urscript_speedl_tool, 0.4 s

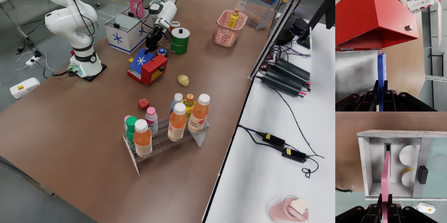R -196 591 1443, -28 95 12, -44 -1 -90, 9. L -96 739 1002, -46 55 -70, -36 -83 -42, 9. Camera 877, 4 81 59, 100 -5 0

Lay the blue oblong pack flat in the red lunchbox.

speedl(in_tool([0.009, 0.000, 0.022, 0.00, 0.00, 0.00]), a=5) # right
rq_move(255) # right
speedl(in_tool([0.000, -0.002, 0.000, 0.00, 0.00, 0.00]), a=5) # left
rq_move(255) # left
